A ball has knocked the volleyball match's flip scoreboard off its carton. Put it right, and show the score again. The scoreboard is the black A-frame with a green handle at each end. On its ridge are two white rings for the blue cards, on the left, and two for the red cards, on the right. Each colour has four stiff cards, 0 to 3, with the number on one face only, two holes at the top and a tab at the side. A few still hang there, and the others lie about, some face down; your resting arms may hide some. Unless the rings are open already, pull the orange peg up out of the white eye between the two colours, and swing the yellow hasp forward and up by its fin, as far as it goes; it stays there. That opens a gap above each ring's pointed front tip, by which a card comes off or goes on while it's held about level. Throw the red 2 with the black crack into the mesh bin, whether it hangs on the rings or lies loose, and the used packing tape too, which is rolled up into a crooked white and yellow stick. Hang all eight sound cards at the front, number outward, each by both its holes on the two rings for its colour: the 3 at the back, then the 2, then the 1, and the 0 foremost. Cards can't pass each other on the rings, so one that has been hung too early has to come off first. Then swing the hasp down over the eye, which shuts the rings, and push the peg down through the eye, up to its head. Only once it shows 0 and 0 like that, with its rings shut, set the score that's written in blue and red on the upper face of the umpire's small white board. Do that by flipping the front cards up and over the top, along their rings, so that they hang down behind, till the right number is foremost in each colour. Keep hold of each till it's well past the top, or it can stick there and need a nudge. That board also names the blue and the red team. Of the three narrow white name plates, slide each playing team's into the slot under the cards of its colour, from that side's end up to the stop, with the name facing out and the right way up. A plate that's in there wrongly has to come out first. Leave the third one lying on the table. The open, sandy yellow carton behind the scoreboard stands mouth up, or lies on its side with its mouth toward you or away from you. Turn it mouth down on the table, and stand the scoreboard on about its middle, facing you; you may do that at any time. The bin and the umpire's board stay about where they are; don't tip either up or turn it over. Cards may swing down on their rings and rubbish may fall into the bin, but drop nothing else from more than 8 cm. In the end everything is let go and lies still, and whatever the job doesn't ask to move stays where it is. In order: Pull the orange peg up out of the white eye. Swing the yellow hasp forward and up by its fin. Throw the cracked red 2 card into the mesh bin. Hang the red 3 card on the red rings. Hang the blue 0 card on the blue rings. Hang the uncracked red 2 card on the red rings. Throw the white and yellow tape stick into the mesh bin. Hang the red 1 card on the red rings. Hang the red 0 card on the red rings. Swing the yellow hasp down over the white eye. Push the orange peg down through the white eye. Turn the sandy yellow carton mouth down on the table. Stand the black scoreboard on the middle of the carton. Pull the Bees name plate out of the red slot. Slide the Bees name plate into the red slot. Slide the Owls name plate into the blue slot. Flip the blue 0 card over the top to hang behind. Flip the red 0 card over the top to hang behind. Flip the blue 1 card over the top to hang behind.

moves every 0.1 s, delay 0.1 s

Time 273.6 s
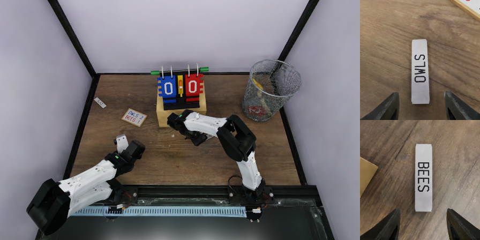C559 R526733363545586522548497412047 L428733347471571564592502539043

R500511500
R500511500
R500513500
R499511500
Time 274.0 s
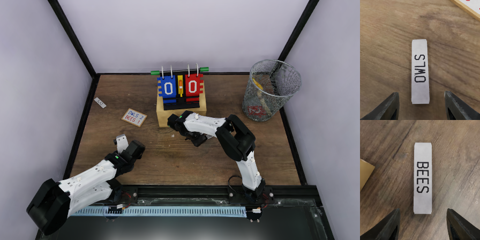C559 R526735363546586522548497412047 L428733347471571564592502539043

R499511500
R499510500
R499510501
R498510501
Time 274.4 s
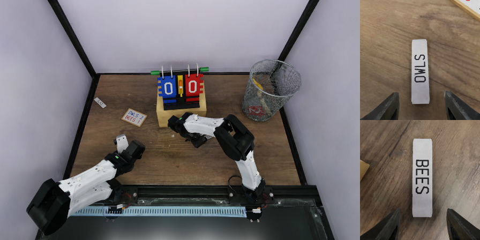C559 R527739363545586522548497412047 L428733347471571564592502539043

R498511501
R498508500
R499505500
R499502500
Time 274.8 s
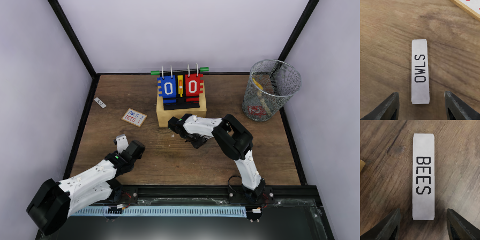C559 R526741363545586522548497412047 L428733347471571564592502539043

hold
hold
R500502499
R500504499
R500505499
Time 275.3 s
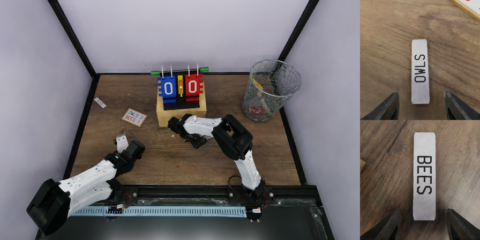C559 R526741363545586522548498412047 L428733347471571564592502539043

R500505499
R499504500499499500460
R500503500499499500460
R500503499499499501471
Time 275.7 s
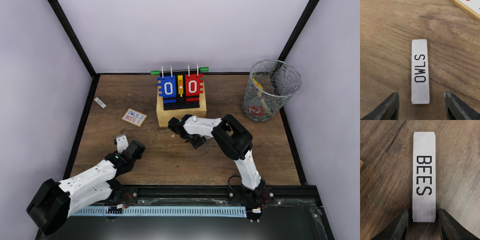C559 R526742363545586523548498412027 L428733347471571564592502539043

R499503498499499501478
R499503498499499501478
R499503498498500501478
R499494498
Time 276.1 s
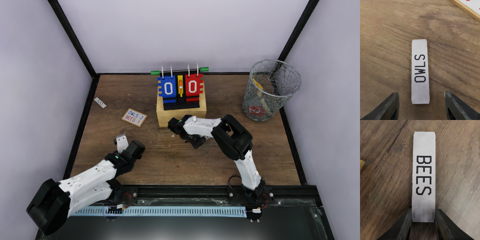C559 R526742363546586523548498412023 L428733347471571564592502539043

R499485498
R499477498
R499468498
R497469500
R495472502500500503490
R496477502501500504490
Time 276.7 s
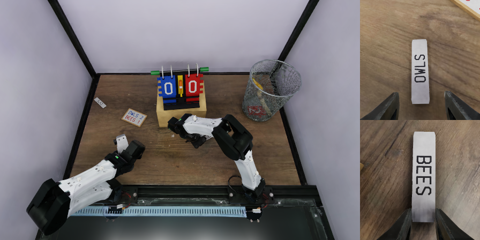C559 R527739362548585521548495412023 L428733347471571564592502539043

R495481502500500504490
R495482502501500504490
R495482502501500504490
R495484503501500504490
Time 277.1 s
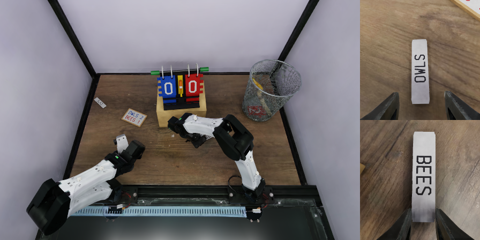C559 R527737362547586521548496412023 L428733347471571564592502539043

R496489502
R499496501
R501502499
R501503500
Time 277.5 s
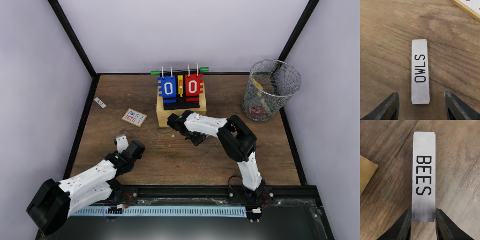C559 R526733362544587522548498412023 L428733347471571564592502539043

R501503500
R501502501
R501502500
R501502500
R500502500
R500502500
R500502500
R500502500
R500502500
R500502500
R500502500
R500502500
R500502500
hold
R503498501501495497490
R507495503502491495490
R511490505504484492490
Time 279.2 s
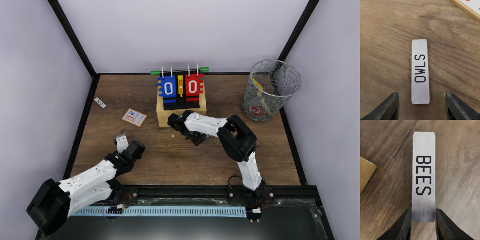C559 R526734363545587522550497413023 L428733347471571564592502539043

R516484506506479490490
R517476509508475489490
R514469513510474490490
R513468516510473489490
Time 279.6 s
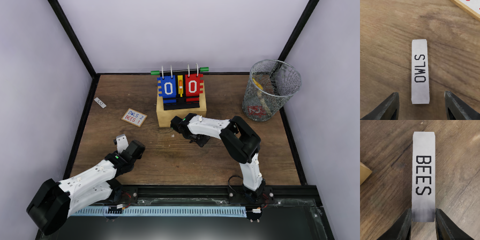C559 R531733363548583530563492423023 L428733347471571564592502539043

R513471517510472488490
R514473517509472487490
R512472517509472487490
R511470519510473487490
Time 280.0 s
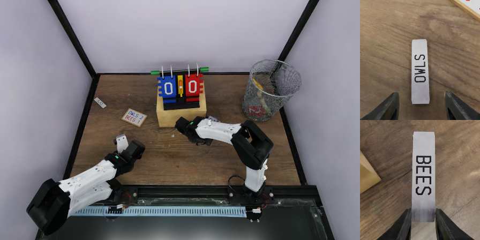C559 R536727365546576545580487441023 L428733347471571564592502539043

R512470520510473486490
R512470521510474486490
R512470521510474486490
R510469521511474486490
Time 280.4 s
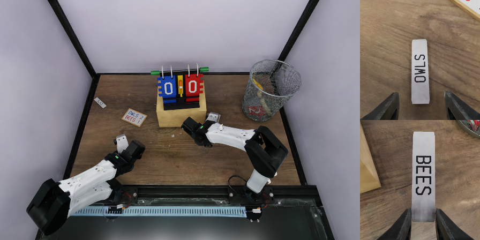C559 R540722368541570559590478463023 L428733347471571564592502539043

R510469520511475486490
R509468520511475486490
R508467520511475486490
R508467519511475486490
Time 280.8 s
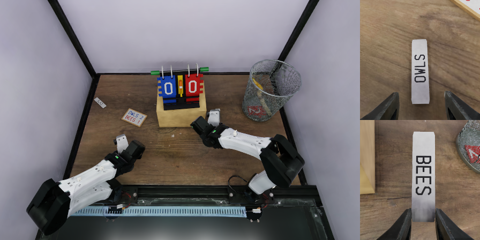C559 R545715372532561572593466487023 L428733347471571564592502539043

R506468519511474486490
R503470518511473487490
R501471517511473488490
R499471517511472488490
